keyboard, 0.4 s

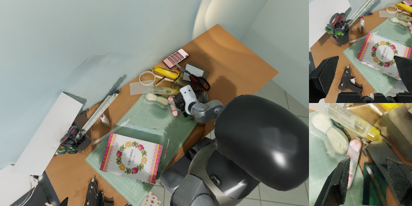R 116 705 311, -33 71 62, 88 0 48, 49. L -184 485 -56, -12 61 78, 98 -3 17, 82. Camera 770, 0 92 39, 100 0 0

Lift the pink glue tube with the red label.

R> a13 f4 s26 i1 e1 j1
